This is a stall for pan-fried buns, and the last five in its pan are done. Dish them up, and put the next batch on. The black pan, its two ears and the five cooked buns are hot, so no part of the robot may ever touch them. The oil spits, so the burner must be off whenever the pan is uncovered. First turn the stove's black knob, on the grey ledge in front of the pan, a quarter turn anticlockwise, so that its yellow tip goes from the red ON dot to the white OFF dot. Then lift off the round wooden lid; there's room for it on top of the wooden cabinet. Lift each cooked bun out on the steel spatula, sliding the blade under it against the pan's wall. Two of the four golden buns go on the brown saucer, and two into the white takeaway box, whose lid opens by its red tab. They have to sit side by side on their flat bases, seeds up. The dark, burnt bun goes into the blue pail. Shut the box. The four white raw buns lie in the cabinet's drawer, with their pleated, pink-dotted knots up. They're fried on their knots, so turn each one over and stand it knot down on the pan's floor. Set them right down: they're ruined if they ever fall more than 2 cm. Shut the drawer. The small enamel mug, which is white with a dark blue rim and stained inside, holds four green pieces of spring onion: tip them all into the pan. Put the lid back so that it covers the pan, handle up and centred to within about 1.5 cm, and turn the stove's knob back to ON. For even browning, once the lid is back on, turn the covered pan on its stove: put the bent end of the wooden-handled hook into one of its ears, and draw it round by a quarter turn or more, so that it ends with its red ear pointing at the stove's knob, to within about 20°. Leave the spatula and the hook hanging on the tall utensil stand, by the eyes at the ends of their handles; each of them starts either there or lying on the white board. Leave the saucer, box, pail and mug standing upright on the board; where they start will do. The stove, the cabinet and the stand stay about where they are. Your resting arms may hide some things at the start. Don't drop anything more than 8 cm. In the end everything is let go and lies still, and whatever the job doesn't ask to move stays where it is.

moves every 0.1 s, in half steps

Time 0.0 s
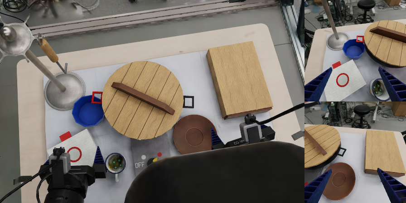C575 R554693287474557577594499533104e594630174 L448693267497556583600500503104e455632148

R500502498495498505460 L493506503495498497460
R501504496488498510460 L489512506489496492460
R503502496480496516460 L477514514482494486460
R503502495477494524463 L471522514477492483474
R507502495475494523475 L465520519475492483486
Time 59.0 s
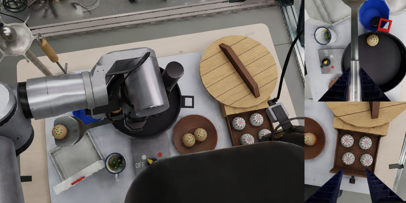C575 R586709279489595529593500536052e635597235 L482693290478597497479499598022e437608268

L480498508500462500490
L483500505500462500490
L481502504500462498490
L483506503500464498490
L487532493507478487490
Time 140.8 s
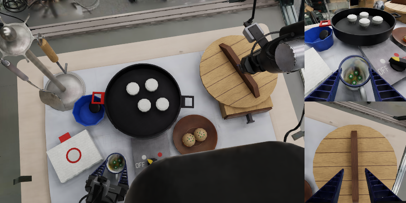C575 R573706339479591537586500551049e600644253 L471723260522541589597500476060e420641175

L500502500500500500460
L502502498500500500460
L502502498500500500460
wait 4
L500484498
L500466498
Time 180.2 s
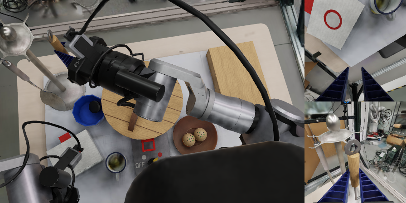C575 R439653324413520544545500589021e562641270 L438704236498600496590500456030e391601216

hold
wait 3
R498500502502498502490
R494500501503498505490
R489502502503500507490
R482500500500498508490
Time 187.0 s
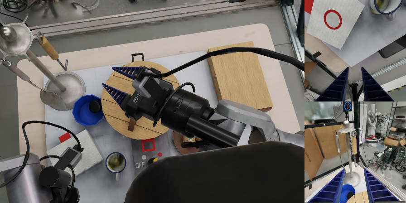C575 R472649304412514546547501588044e597646253 L438704236498600496590500456030e391601216

done
